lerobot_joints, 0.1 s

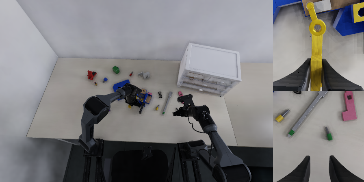R joints 3 58 -36 2 50 -5, 207 -252 162, 36 7 -93, 25 -97 2, 24. L joints -41 115 -71 -1 52 -2, 288 73 47, -1 0 -100, -56 -83 0, 12. Camera -93 13 992, 46 2 -89, 3 -100 -1
{"right_j1.pos": 3.4, "right_j2.pos": 58.4, "right_j3.pos": -35.6, "right_j4.pos": 1.8, "right_j5.pos": 50.2, "right_j6.pos": -5.0, "right_grip.pos": 25, "left_j1.pos": -41.3, "left_j2.pos": 114.9, "left_j3.pos": -71.5, "left_j4.pos": -0.7, "left_j5.pos": 51.8, "left_j6.pos": -2.2, "left_grip.pos": 12}

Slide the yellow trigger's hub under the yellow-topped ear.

{"right_j1.pos": 3.4, "right_j2.pos": 58.7, "right_j3.pos": -35.8, "right_j4.pos": 2.3, "right_j5.pos": 49.7, "right_j6.pos": -4.5, "right_grip.pos": 25, "left_j1.pos": -41.6, "left_j2.pos": 114.7, "left_j3.pos": -73.5, "left_j4.pos": -0.3, "left_j5.pos": 53.6, "left_j6.pos": 10.2, "left_grip.pos": 0}
